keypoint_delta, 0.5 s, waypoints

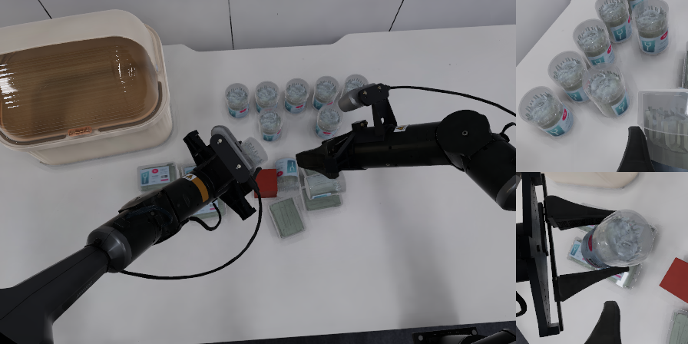R 96 603 255, -74 64 20, 63 57 53, 71. L -24 665 267, 52 59 62, 60 26 -76, 49. Camera 845, 0 94 34, 100 0 0

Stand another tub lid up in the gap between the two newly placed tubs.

R459517518488457454459486466 L473489479514481502532472498
